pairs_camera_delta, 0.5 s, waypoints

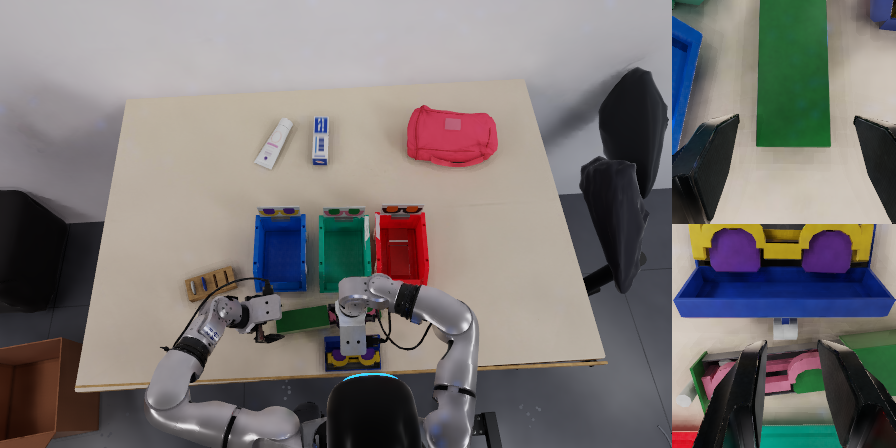R 32 222 962, 0 58 81, -100 4 -2, 29. L -126 214 982, 64 24 73, 14 90 -42, 65. Camera 1035, 0 -41 -91

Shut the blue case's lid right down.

R: position x=+3 y=+13 z=+24 rotation rx=+1.0 ry=+0.4 rz=-0.3 grip=-1 | L: position x=+0 y=+0 z=+0 rotation rx=+0.1 ry=+0.0 rz=+0.0 grip=+2
